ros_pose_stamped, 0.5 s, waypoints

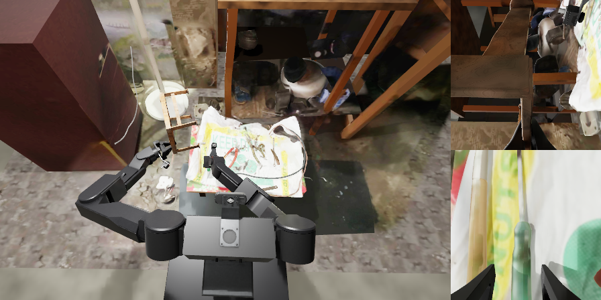R 491 123 43, 41 33 -85, 12 -94 -31, 39. L 492 292 239, 58 -81 -1, -1 0 -100, 3. Camera -136 12 1262, 51 1 -86, 3 -100 0
right_pose: {position: {x: 0.4914, y: 0.1234, z: 0.0425}, orientation: {x: -0.961, y: -0.025, z: -0.219, w: 0.165}}
right_gripper: {position: 0.0388}
left_pose: {position: {x: 0.4922, y: 0.2916, z: 0.2389}, orientation: {x: -0.219, y: 0.677, z: -0.670, w: 0.211}}
left_gripper: {position: 0.0034}

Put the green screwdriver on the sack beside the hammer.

right_pose: {position: {x: 0.4967, y: 0.0829, z: 0.0930}, orientation: {x: -0.945, y: -0.010, z: -0.224, w: 0.238}}
right_gripper: {position: 0.0399}
left_pose: {position: {x: 0.4922, y: 0.2918, z: 0.2389}, orientation: {x: -0.219, y: 0.676, z: -0.671, w: 0.211}}
left_gripper: {position: 0.0000}
